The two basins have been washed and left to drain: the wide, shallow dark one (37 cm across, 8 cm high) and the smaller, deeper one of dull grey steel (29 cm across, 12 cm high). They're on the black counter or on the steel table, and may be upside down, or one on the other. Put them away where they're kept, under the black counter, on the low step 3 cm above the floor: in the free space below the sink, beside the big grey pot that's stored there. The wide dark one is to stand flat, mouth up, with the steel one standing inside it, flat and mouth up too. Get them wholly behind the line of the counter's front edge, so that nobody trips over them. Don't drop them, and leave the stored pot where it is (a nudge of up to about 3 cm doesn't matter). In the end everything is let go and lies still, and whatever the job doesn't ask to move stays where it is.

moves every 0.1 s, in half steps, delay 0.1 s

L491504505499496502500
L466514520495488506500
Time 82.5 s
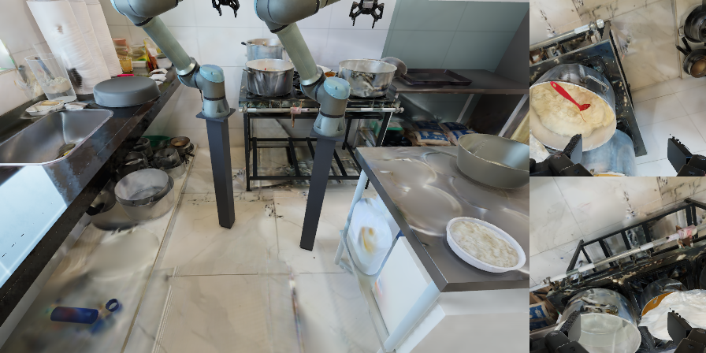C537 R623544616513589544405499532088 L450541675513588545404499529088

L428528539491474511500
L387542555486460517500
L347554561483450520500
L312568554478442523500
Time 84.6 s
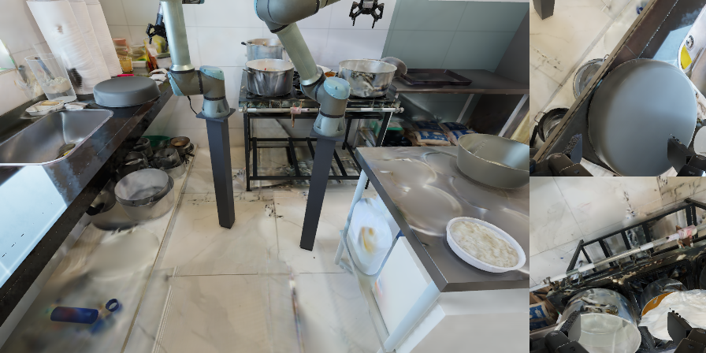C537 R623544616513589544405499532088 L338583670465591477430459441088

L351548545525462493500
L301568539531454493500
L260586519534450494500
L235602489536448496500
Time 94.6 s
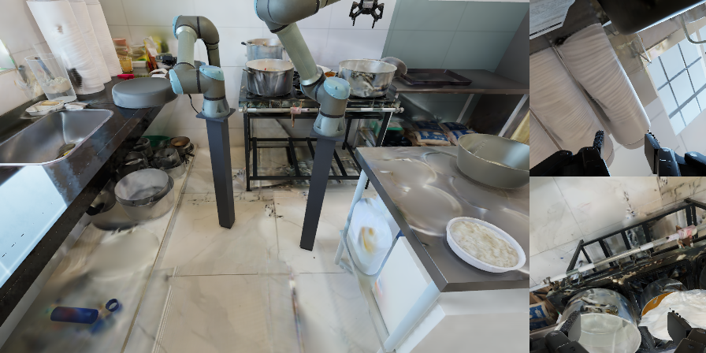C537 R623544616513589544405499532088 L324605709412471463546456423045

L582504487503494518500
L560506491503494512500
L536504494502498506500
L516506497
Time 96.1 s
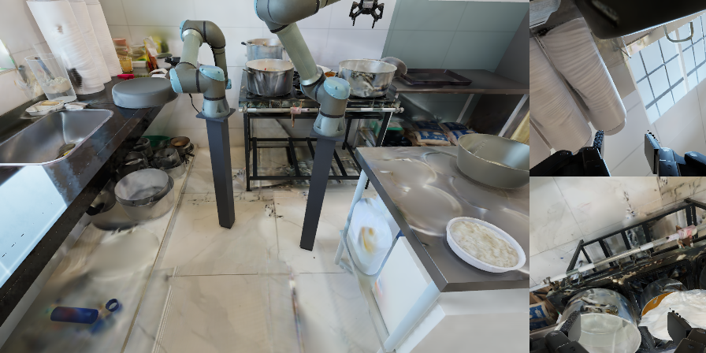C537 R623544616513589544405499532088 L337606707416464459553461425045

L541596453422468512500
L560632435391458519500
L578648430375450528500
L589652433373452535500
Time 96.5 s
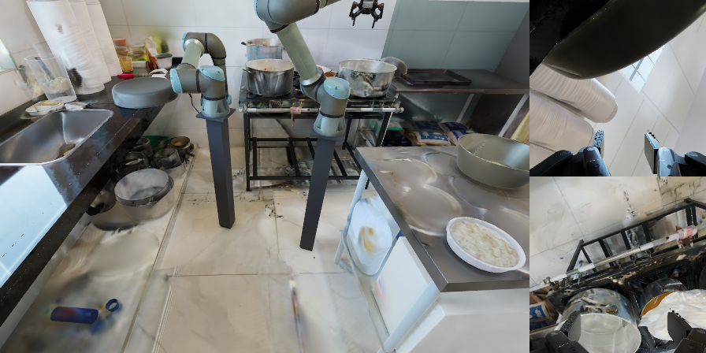C537 R623544616513589544405499532087 L347627697430434473572436473045

L589644441384458538500
L577622455406470533500
L552582470438482524500
L523538487472492510500
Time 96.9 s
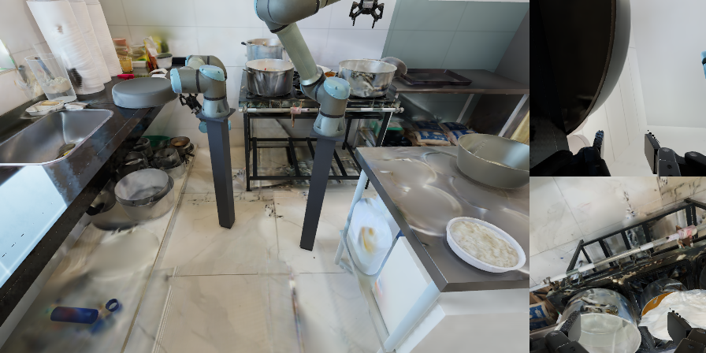C537 R623544616513589544405499532087 L361650688450414509584454527045

L505508496492498502500
hold
hold
hold
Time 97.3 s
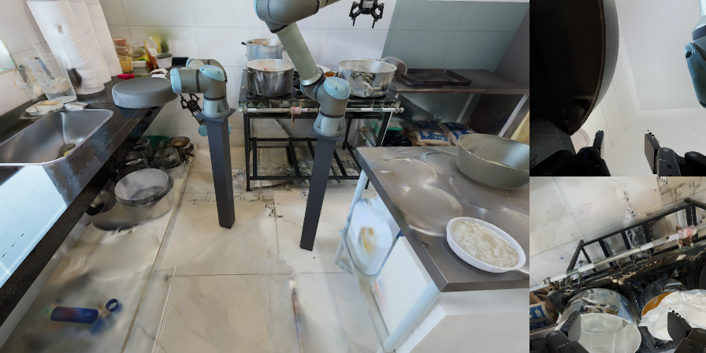C537 R623544616513589544405499532087 L362651687451414512585456530045

hold
L485498456488486510500
L468494376465460529500
L468496345454450534500
L484498401469468522500
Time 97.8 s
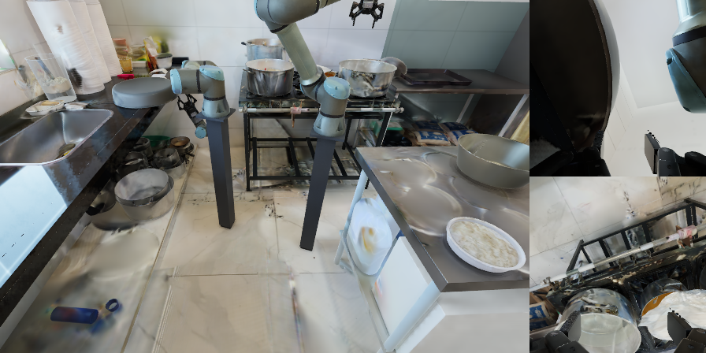C537 R623544616513589544405499532087 L358650670460410519582474552045

L498502471491492505500
hold
hold
hold
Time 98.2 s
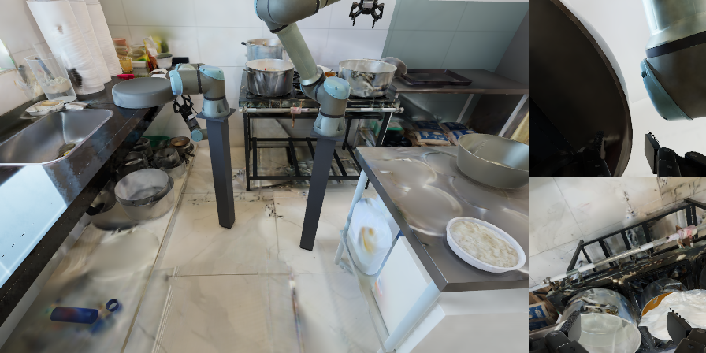C537 R623544616513589544405499532087 L357650667461410521580478555045

hold
L497490503
L493478506
L490468509
L492470509
L494470508
L494470508
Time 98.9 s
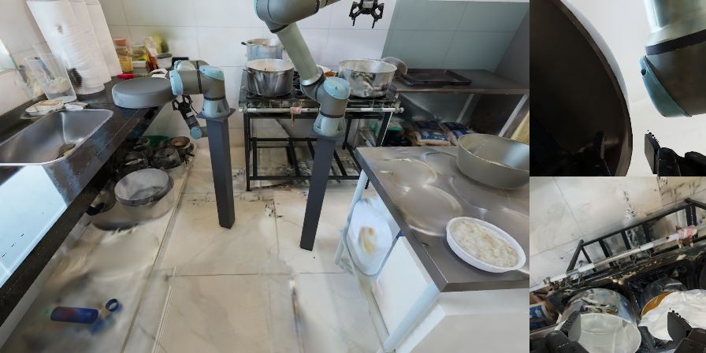C537 R623544616513589544405499532087 L356645668461410521580478555045

L493468510
L491468511
L491466511
L492466509
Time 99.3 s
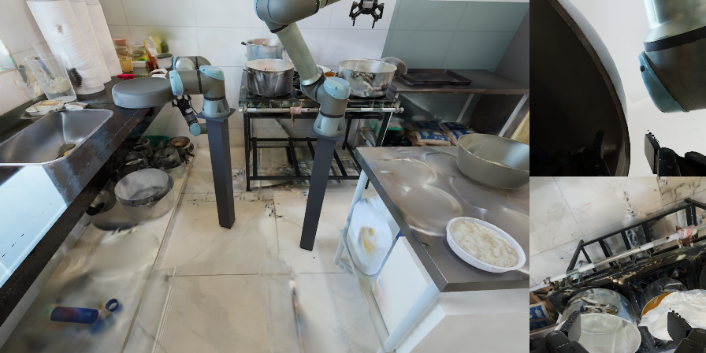C537 R623544616513589544405499532087 L355640670461410521580478555045

L495478506
L497490503501500502460
L499498502501500502460
L501498502500500500460
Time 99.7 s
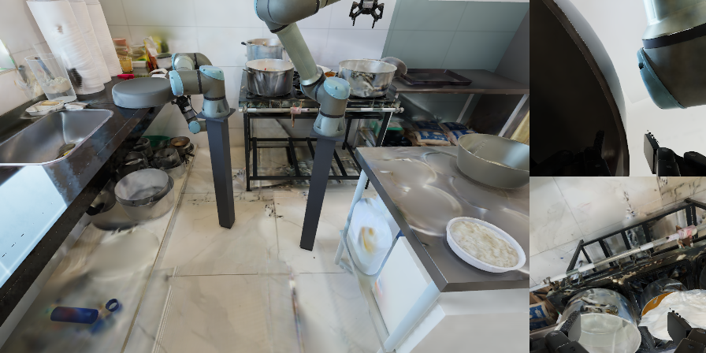C537 R623544616513589544405499532087 L354637671462410521580478555027

L500498500500500500473
L500498500500500500490
L498498499500498500494
L498498501500500500495
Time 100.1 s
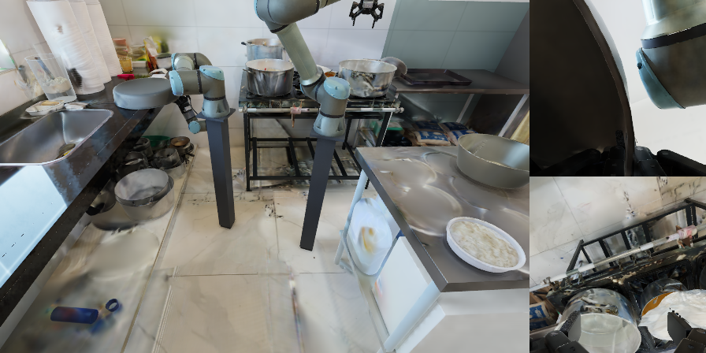C537 R623544616513589544405499532087 L354637671461410521580478555005

L498498501500500500495
L500500500500500500495
hold
hold
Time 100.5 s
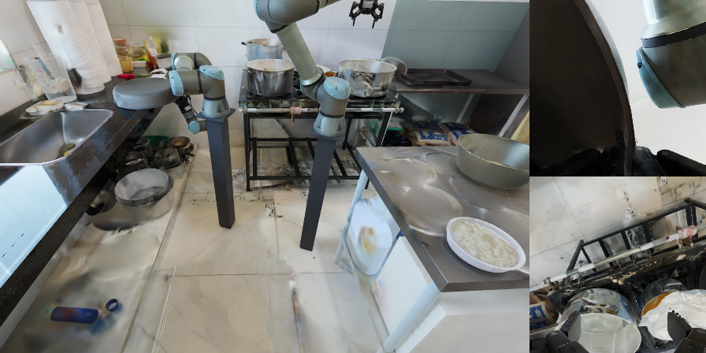C537 R623544616513589544405499532087 L354637671461410521580478556005

hold
hold
L500488500
L500476500
L500470500
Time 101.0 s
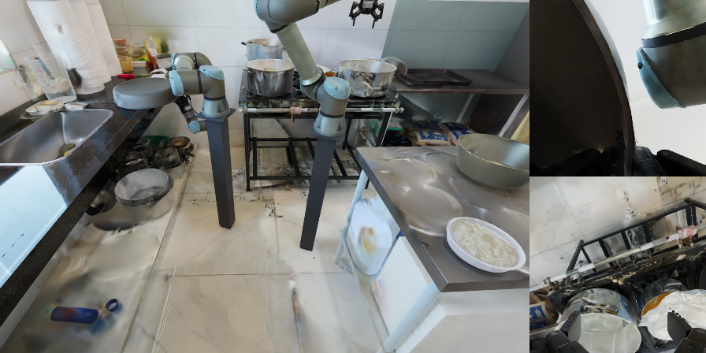C537 R623544616513589544405499532087 L354635671461410521580478556005

L500470500
L500470500
L501466502
L501476502
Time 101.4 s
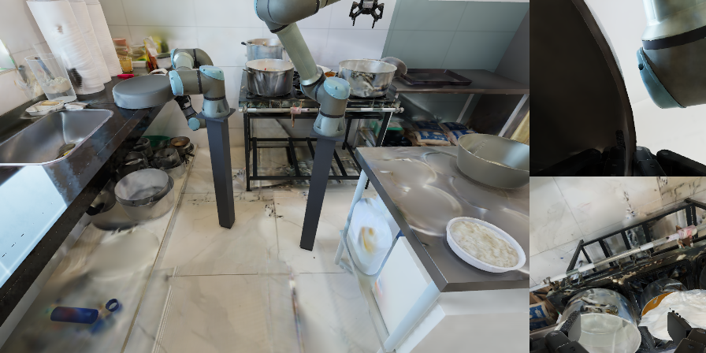C537 R623544616513589544405499532087 L354630671461410521580478556004

L501486502
L501496502
hold
hold
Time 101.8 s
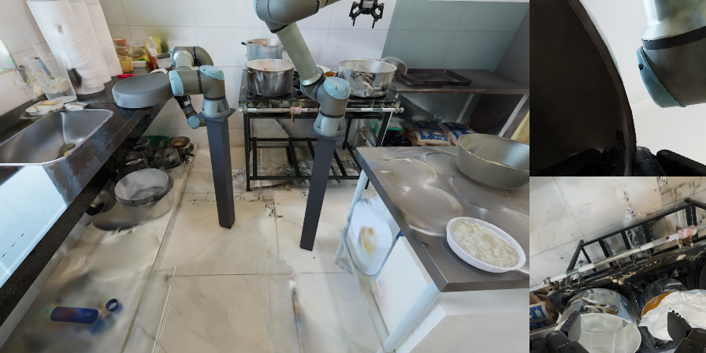C537 R623544616513589544405499532087 L354628671461410521580478556004

hold
L481470470504494501496
L435400390518478499496
L392314275535458498496
L419354319529468498496
L440338270534462503496
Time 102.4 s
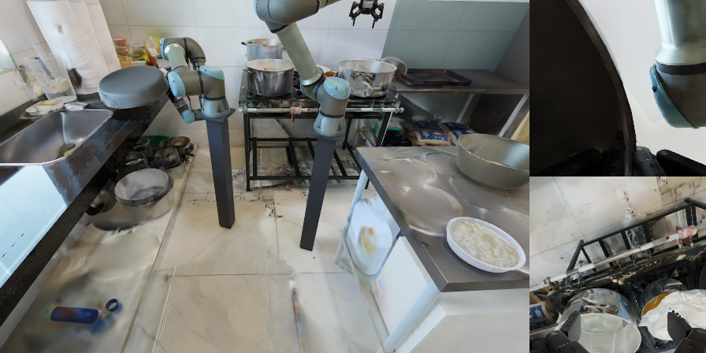C537 R623544616513589544405499532087 L339604641458409499568468566005

L471326225537458506496
L478348257533462505495
L512388303524472505494
L519428363518482505500
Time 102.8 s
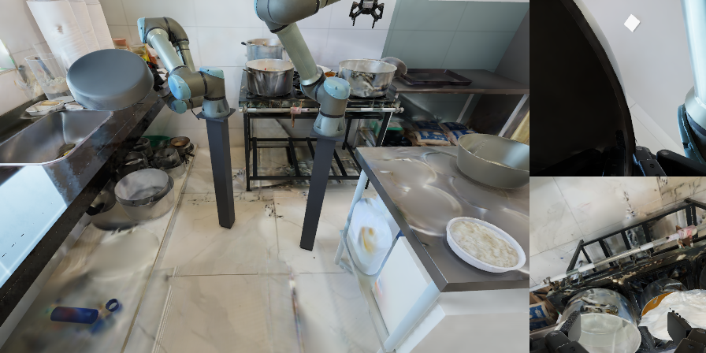C537 R623544616513589544405499532087 L336580604463410475556457571006

L519436384514484504494
L505486476502496501495
L501500502500500500495
hold
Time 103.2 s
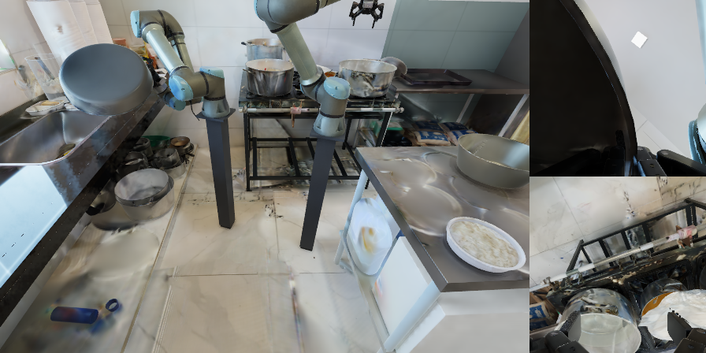C537 R623544616513589544405499532087 L338572590467412467551454572005

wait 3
L496500487499496498496
L486502446502482491495
L476506386504464484495
L475510326509446474496
L489516281512434469496
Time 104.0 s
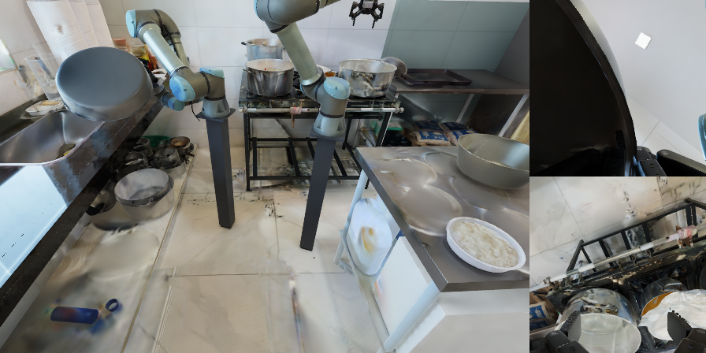C537 R623544616513589544405499532087 L335573572467415458533448579005

L515520248517424464496
L548526232519420463495
L581530233523418464496
L610534252526422468496
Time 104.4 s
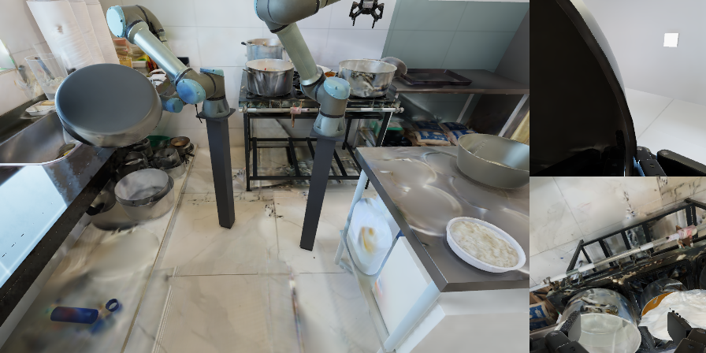C537 R623544616513589544405499532087 L341578525476429434480437575005

L629534284525428472496
L629530327524440476496
L612524374520454482496
L574516425513472488496
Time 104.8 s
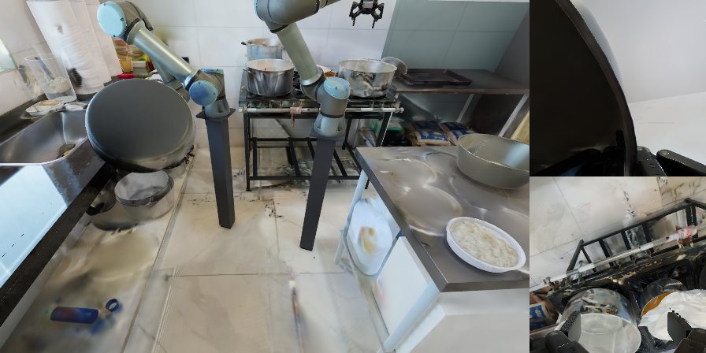C537 R623544616513589544405499532087 L364583490496443418444434549005

L534508467505488494496
L508502491
hold
hold
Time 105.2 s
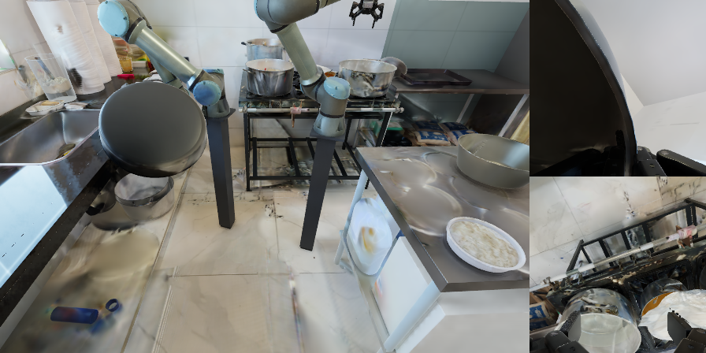C537 R623544616513589544405499532087 L368585486499444417439434545005

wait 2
L501506496502500501496
L506524484506500507496
L513550465514498513496
L522582446520496519496
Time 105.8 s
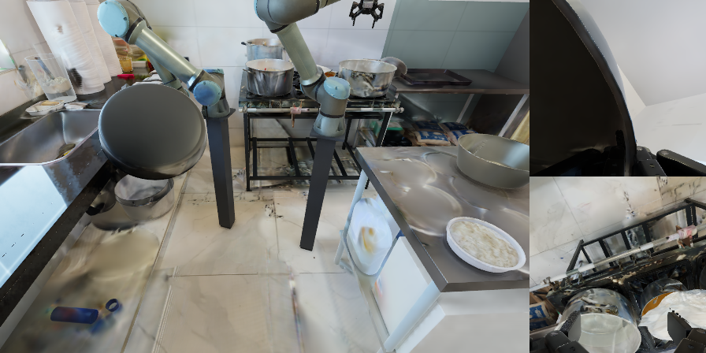C537 R623544616513589544405499532087 L369588484501447415442430542005

L530610431527494528496
L541640419531492535496
L552664414535490542496
L566690410537488550496
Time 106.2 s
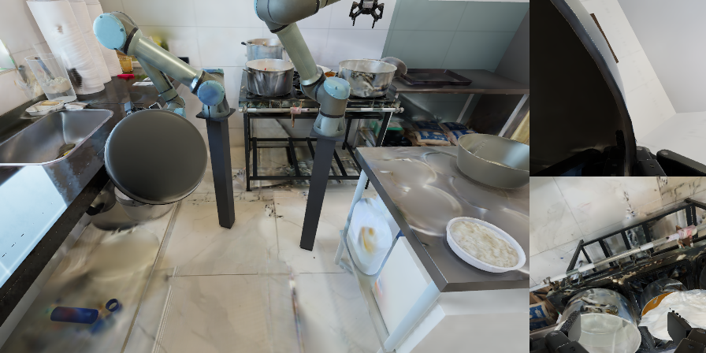C537 R623544616513589544405499532087 L376611470515466407457413525005

L577712413537486558496
L589734418537482564496
L598752430534478569496
L607764444534472574496
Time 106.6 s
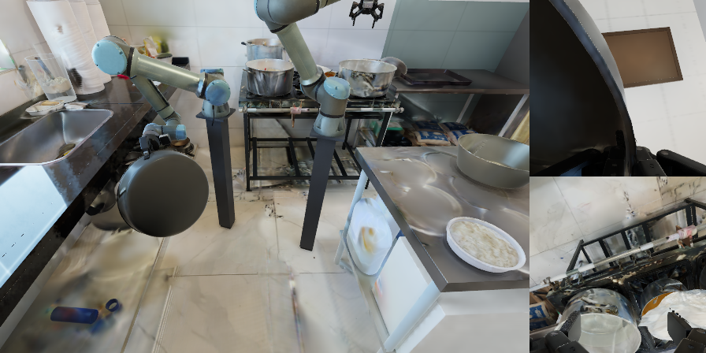C537 R623544616513589544405499532087 L391653454533498405494400500005

L611772460531468578496
L614772477528464582496
L613772496524462583496
L609764517521460581496
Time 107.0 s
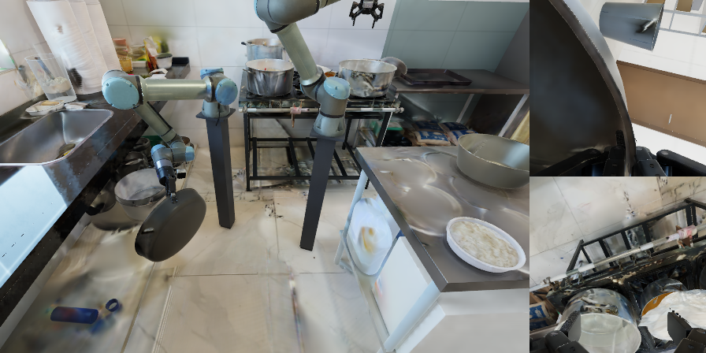C537 R623544616513589544405499532087 L412702449544535417546412487004

L601754531519458580496
L592736546518456578496
L583718557515456575496
L573694566514456571496
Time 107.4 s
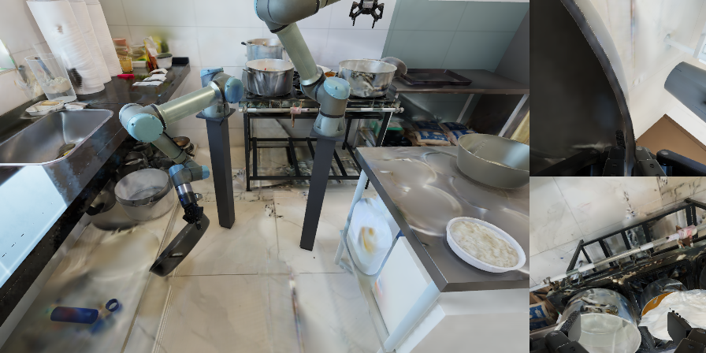C537 R623544616513589544405499532087 L429746456539565435585447497005

L560672572512458563496
L550648573510460557496
L539626570508466550496
L531600564506470544496
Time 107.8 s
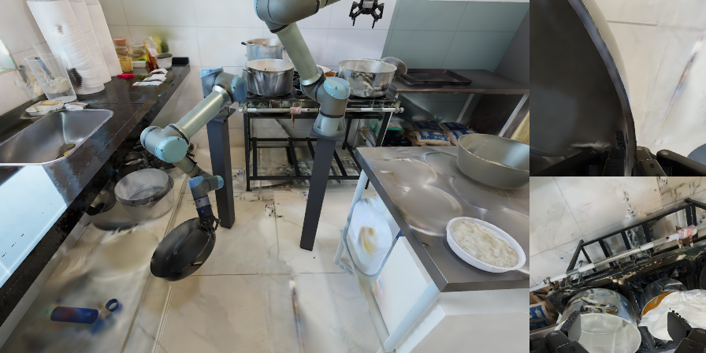C537 R623544616513589544405499532087 L439775468526581448597481518004

L522576554506476536496
L514554542505482526496
L508534527503490516496
L502514514502496506496
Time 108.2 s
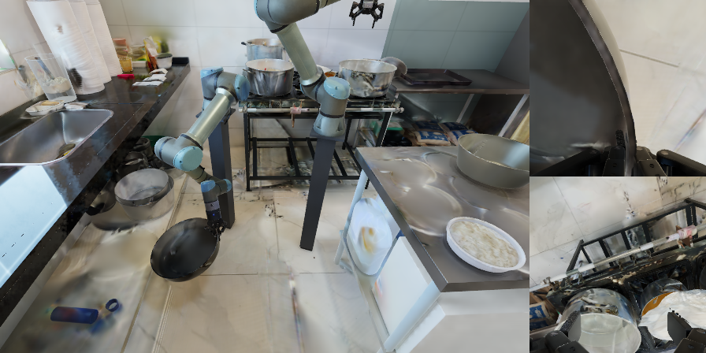C537 R623544616513589544405499532087 L442786476517587453595498530004

L502504506
hold
hold
hold
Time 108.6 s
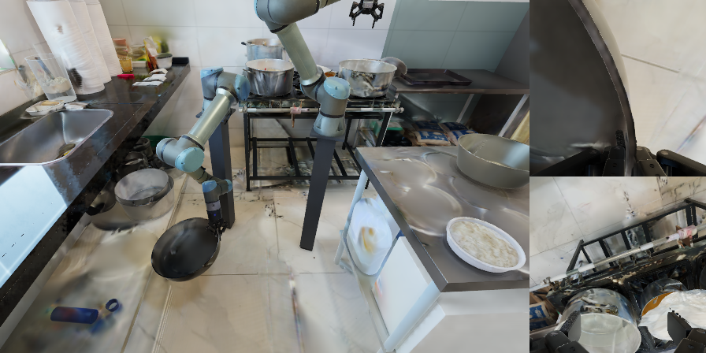C537 R623544616513589544405499532087 L442787477517587453595498530004

L491504498
L476516495499498504496
L452534491498498507496
L428552489498498507496
L403566488496498507496
L383576490496496509496
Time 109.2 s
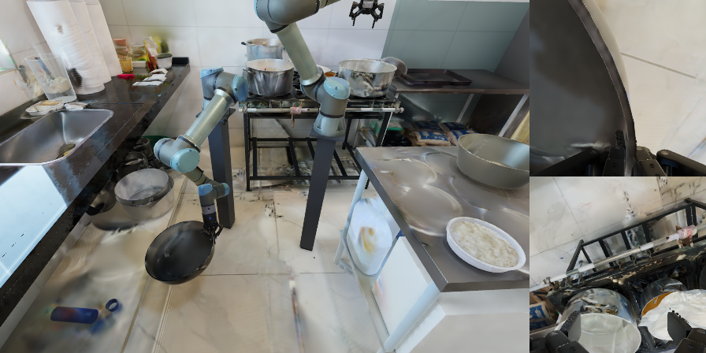C537 R623544616513589544405499532087 L429795474513587452595503532004

L364582498496496514496
L348588506496496516496
L335590519496496516496
L326590531496494516496
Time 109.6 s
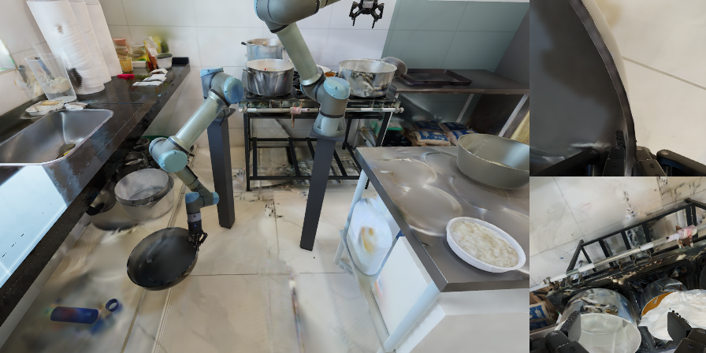C537 R623544616513589544405499532087 L402810474507586450593513534004

L324584547494496516496
L324580561495496518496
L330574576495496520496
L340566588497496520496
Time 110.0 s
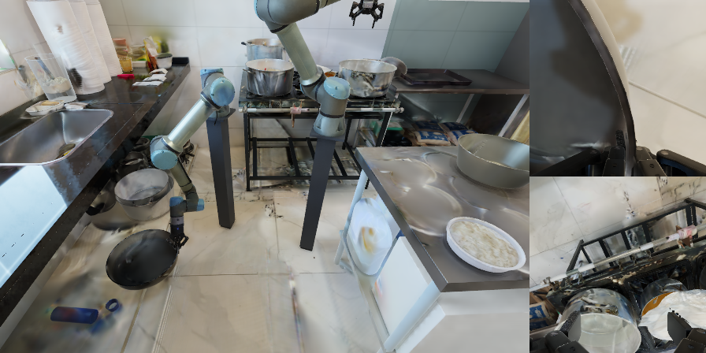C537 R623544616513589544405499532087 L369825484498585447590524536005

L354558594497498518496
L370548598499498517496
L388540595499498517496
L407532589500498515496
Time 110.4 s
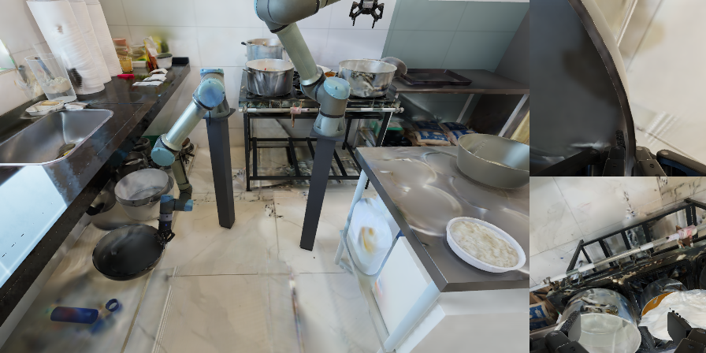C537 R623544616513589544405499532087 L343834502489583446586535537005

L428526577499498511496
L451518560500498508496
L473510537
L492506515
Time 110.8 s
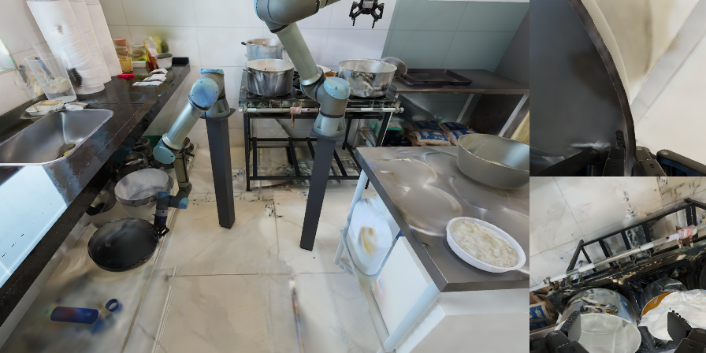C537 R623544616513589544405499532087 L332838513484583446583541538005

L501504502
hold
L504500499
L506500500
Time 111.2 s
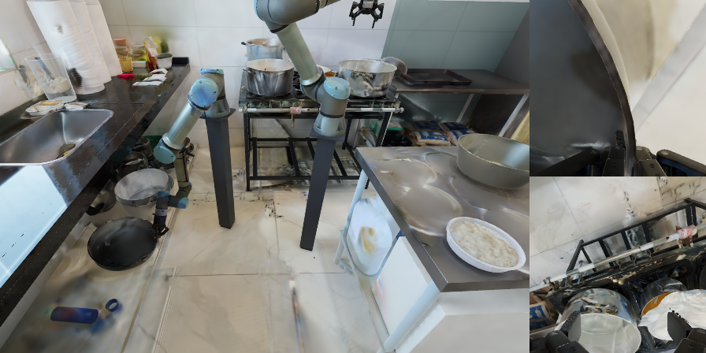C537 R623544616513589544405499532087 L331838514484583446583541538005

L504500499
hold
hold
hold
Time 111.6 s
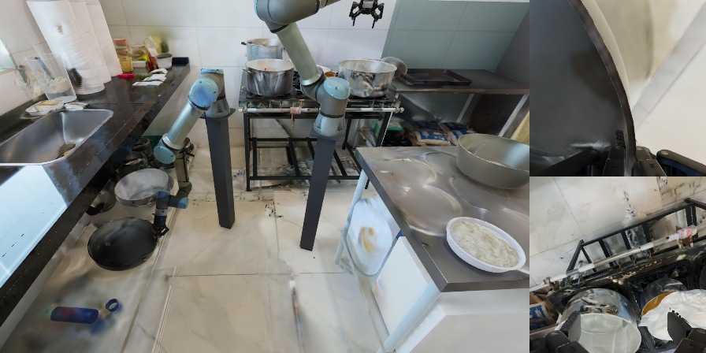C537 R623544616513589544405499532087 L331838514484583446583541538005

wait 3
L498510507501500496496
L493518512502500491496
L491526519502498487496
L493526519502498487496
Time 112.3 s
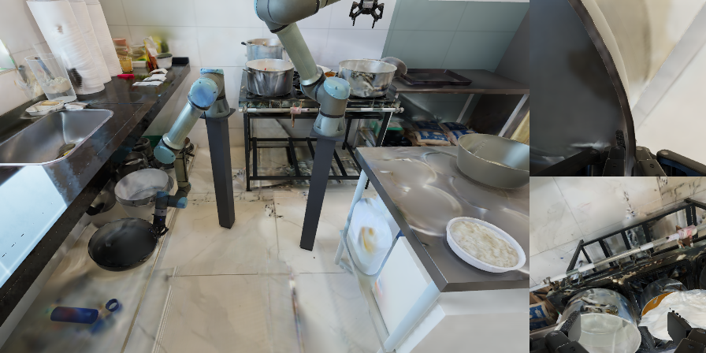C537 R623544616513589544405499532087 L330840515489584446585536538005

L493526519502498487496
L492526517504498486496
L495528518504498486496
L493528519504498486496
